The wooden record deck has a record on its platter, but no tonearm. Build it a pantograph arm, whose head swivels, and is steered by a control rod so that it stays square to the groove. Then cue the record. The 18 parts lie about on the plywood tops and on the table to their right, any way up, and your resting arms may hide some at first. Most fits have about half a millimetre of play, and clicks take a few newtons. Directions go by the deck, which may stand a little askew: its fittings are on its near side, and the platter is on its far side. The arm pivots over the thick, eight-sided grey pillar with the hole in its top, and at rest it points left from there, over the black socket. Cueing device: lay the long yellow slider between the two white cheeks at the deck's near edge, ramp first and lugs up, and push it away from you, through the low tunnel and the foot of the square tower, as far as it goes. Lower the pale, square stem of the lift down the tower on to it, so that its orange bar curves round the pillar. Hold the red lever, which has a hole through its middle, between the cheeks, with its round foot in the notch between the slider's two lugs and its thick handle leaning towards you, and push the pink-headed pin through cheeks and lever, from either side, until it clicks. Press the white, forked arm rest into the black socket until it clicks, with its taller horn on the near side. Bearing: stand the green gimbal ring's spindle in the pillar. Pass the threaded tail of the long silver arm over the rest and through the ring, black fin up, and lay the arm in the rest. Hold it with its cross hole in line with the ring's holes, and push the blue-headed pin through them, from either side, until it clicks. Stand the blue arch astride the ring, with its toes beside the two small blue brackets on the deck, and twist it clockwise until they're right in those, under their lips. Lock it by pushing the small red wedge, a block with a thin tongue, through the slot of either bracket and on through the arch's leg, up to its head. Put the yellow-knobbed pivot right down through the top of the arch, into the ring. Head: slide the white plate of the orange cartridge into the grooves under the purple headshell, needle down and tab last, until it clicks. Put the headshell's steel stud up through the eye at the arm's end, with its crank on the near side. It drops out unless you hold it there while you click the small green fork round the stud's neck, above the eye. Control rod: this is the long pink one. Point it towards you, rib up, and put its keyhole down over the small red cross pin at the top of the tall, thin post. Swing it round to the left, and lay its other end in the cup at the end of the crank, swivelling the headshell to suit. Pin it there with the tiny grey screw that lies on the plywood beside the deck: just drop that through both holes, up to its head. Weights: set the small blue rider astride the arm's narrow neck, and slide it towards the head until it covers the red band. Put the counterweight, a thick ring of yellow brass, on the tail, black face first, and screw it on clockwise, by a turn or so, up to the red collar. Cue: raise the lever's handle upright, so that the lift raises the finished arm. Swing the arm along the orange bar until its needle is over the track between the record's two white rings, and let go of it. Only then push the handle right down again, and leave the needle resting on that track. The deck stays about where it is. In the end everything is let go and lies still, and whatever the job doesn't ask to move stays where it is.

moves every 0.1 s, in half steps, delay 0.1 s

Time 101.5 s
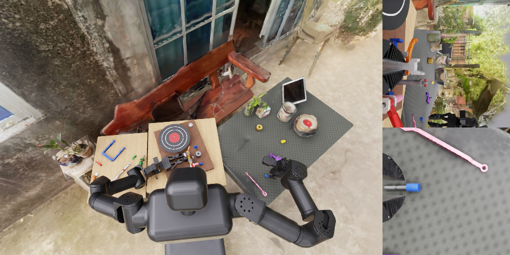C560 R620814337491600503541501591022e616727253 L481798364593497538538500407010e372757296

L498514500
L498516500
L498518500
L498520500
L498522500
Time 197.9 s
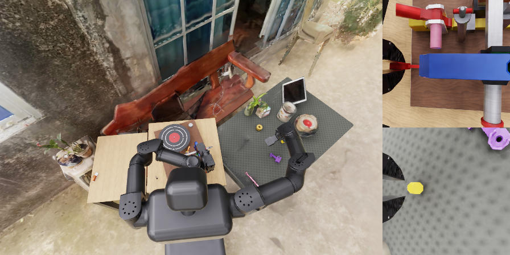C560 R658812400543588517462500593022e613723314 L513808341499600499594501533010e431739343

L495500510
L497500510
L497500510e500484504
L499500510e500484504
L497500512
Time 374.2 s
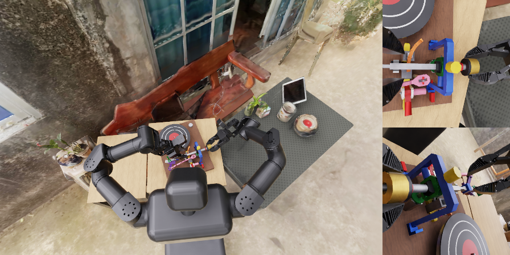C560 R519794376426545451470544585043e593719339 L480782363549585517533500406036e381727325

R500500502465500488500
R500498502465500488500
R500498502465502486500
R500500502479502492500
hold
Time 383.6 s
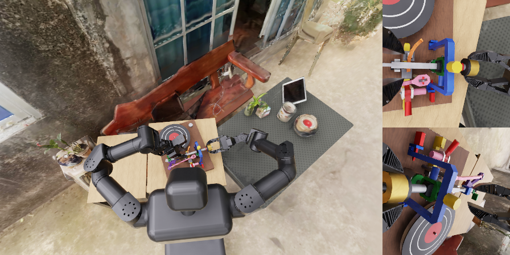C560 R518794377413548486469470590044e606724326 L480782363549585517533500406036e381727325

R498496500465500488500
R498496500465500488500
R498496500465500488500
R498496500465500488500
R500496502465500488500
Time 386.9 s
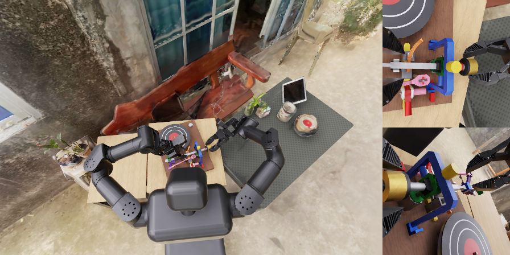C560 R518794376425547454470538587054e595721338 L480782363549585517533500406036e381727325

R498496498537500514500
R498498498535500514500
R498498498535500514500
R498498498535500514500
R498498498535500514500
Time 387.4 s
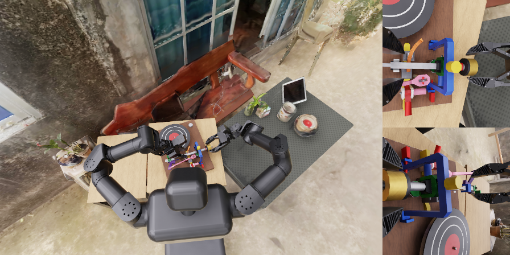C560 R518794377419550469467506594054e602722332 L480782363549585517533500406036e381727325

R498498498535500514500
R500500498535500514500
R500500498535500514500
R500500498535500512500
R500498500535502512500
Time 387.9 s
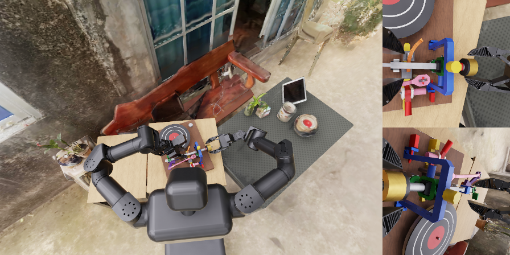C560 R517794377413548486468468589054e606725326 L480782363549585517533500406036e381727325

R500498502535502514500
R500498498535500514500
R502500500535500514500
R504498502535502514500
R504500502535502512500
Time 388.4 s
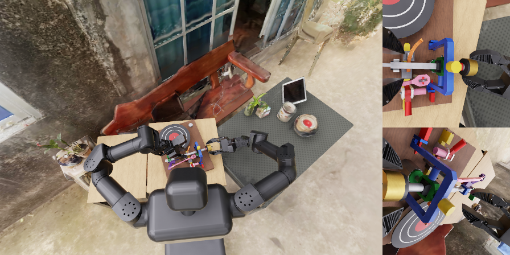C560 R517793377408540500474440575054e608727323 L480782363549585517533500406036e381727325

R502498502535500512500
R500498502535500514500
R502498504535502514500
R504498502535502514500
R502496502535502512500
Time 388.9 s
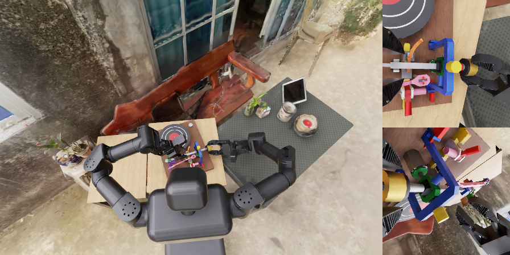C560 R517793378404526512483414549054e609730321 L480782363549585517533500406036e381727325

R498498500535500512500
R498496500537500514500
R498498500535500514500
R498498498535500514500
R500498498535500514500
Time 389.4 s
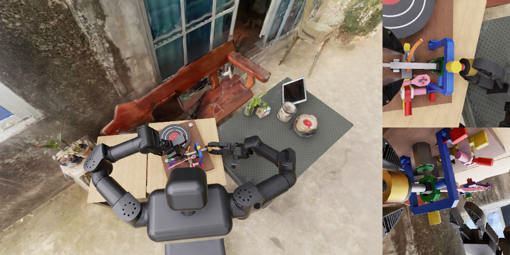C560 R517793378402511518493403521054e609733320 L480782363549585517533500406036e381727325

R498498498535500514500
R496498498535500512500
R496496496537500514500
R496496498537500514500
R496500498535500512500
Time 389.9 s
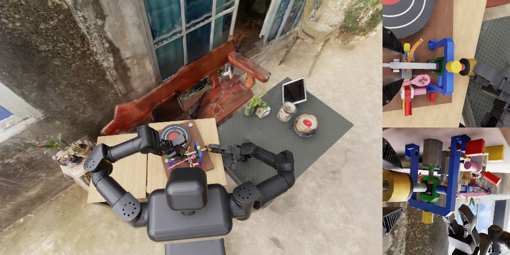C560 R517792378402493519504401487054e609736319 L480782363549585517533500406036e381727325

R498500498535500514500
R500502498519500508500
hold
hold
hold
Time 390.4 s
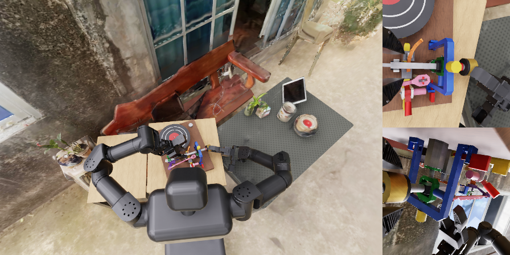C560 R517792377403484517511405470054e607740320 L480782363549585517533500406036e381727325

R502498502502500500495
R502498502500500500495
R500498500500500500494
R500498500500500500494
R500498500500500500494
R500498500500500500494
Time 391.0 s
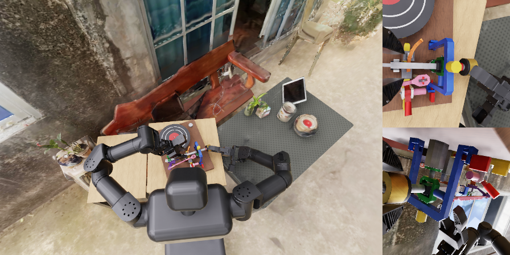C560 R517792378403484517511405470046e607740320 L480782363549585517533500406036e381727325

R500498500500500500494
R500498500500500500494
R500498500500500500494
R500498500500500500495
R500500500500500500495
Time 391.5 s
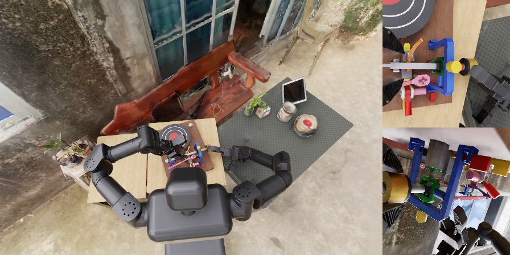C560 R517792378403484517510405470044e607740320 L480782363549585517533500406036e381727325

R500500500486500497507
R500502500471500491500
R500500500465500488500
R500500500465500488500
R500500500465500488500
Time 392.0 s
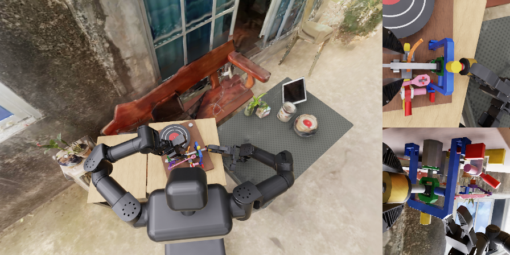C560 R517793378402496519503400493044e608736319 L480782363549585517533500406036e381727325

R500498500465500488500
R500498500465500488500
R500500500465500488500
R500500500465500488500
R500500500465500488500
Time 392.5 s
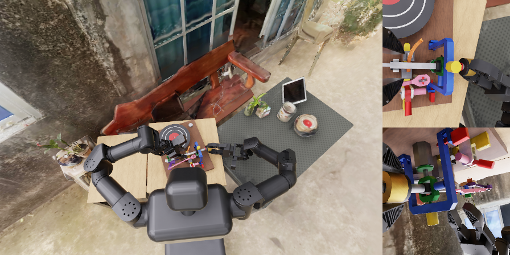C560 R517793377403514518491404526044e609733319 L480782363549585517533500406036e381727325

R502500500465500488500
R502500500465500488500
R500500502465500488500
R500498502465500488500
R500498502465500488500
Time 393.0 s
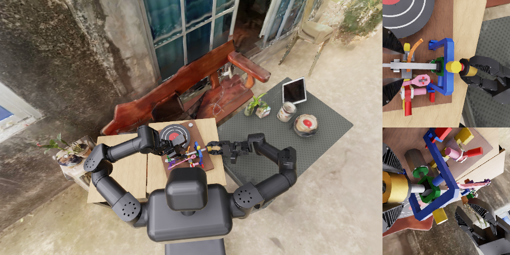C560 R517794377405528511482417553044e609730321 L480782363549585517533500406036e381727325

R498500502465500488500
R498500502467500489500
R498500502467500489500
R498500500465500488500
R498500500465500488500
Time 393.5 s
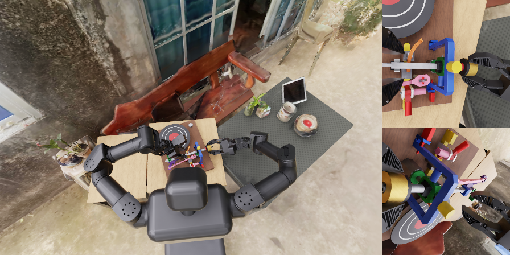C560 R517794377409541500473441576044e608727323 L480782363549585517533500406036e381727325

R498500500465500488500
R498500502465500488500
R498500502465500488500
R498500502465500488500
R498500500465500488500
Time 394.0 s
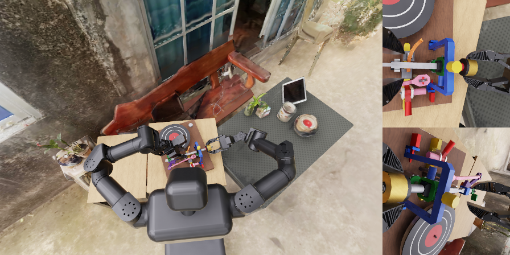C560 R517794376414548485468472591044e606725326 L480782363549585517533500406036e381727325

R496500498465500486500
R496500500465500486500
R498500500465500488500
R498500500465500488500
R498500500465500486500
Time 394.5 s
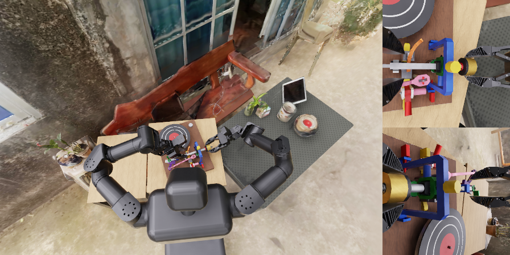C560 R517794376419549467468510594043e601722332 L480782363549585517533500406036e381727325

R498502500465498486500
R500504500463500486500
R502504500463500486500
R502504500465500486500
R502506500465500486500
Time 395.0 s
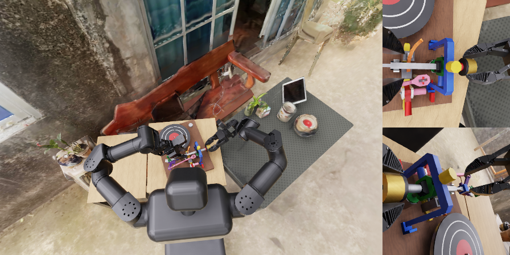C560 R517793376425545451470543585042e594721339 L480782363549585517533500406036e381727325

R502506498463500486500
R502506498463500486500
R502508496463500486500
R502508496461500484500
R502508498461500484500
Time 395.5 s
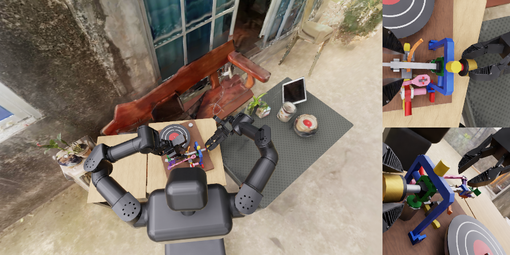C560 R517792375429536439475568569044e585722345 L480782363549585517533500406036e381727325

R502508500479500492500
R502508498494500497500
R502506498
R502506498
R502506498
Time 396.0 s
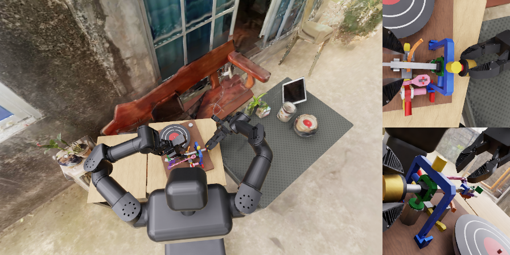C560 R517793375431531435479577559042e580724348 L480782363549585517533500406036e381727325

R502504498
R502504498
R502504498
R502504498
R502504498
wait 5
R500500502500500500515
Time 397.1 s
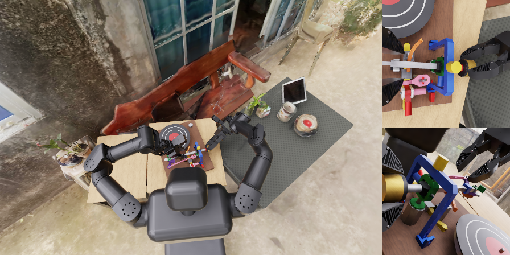C560 R517793375431531435479578559042e580724348 L480782363549585517533500406036e381727325

R500500502500500500515
R498498500500500500512
R496498500500500500505
hold
hold
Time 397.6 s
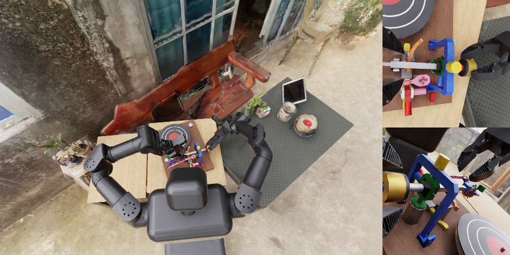C560 R517793375431531435479578559056e580725348 L480782363549585517533500406036e381727325

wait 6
R525502507e506506497
R573508514e515520489
R591514515e520524486
R553512509e513514491
R514504501
hold
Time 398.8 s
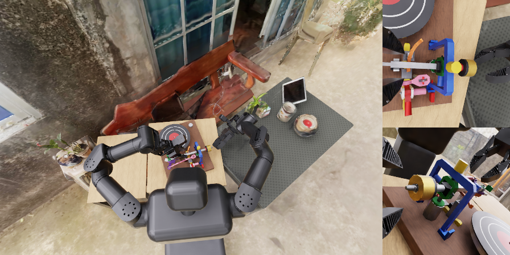C560 R529795377431531435480578559056e583727346 L480782363549585517533500406036e381727325

hold
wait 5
R507500491510502501464
R514500481518504504464
R520496478520504504472
R512498481516502504489
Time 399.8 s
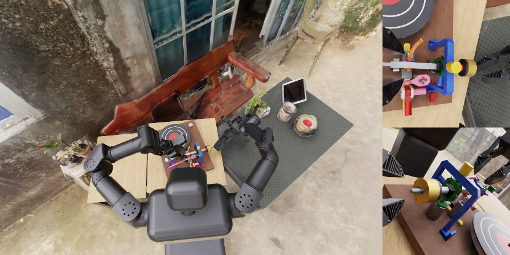C560 R532795374429536440480571567023e590724341 L480782363549585517533500406036e381727325

R512496481516502504500
R514498479518504504500
R518498478520506504500
R514498481516504502500
R514498481516502504500
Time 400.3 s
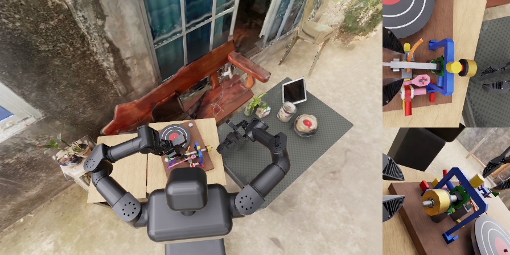C560 R536795370426543448480560577021e600721333 L480782363549585517533500406036e381727325

R514498479520502504500
R519500476520504504500
R512496481514504503500
R512498481516504504500
R512500479522504504500
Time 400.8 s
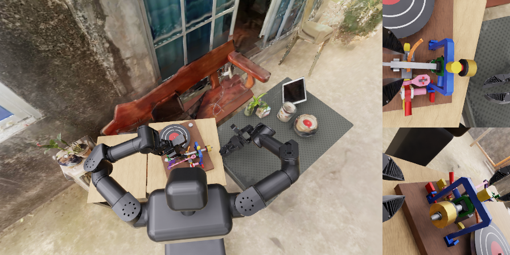C560 R539795366423548457481547586021e609720322 L480782363549585517533500406036e381727325

R517500476522506504500
R510498483514504503500
R506498483516504504500
R506500479524504504500
R508498477522506504500
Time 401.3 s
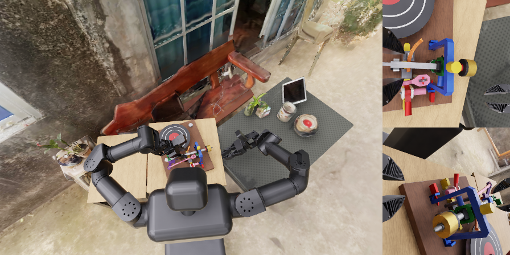C560 R542795361420552470483529594021e616720309 L480782363549585517533500406036e381727325

R502498476524506504500
R499498474529506507500
R498500478521504506500
R492502479520506504500
R486502478528506505500
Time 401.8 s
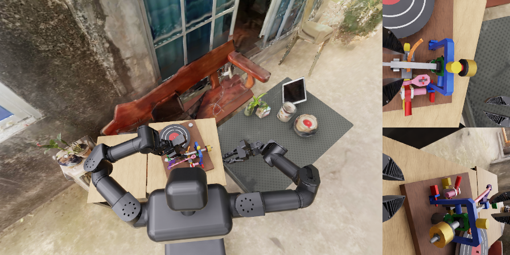C560 R543795356417554486488507599021e620723294 L480782363549585517533500406036e381727325

R490500479519504506500
R486502482516504504500
R480504484522506504500
R478504480521504506500
R478504482518504504500
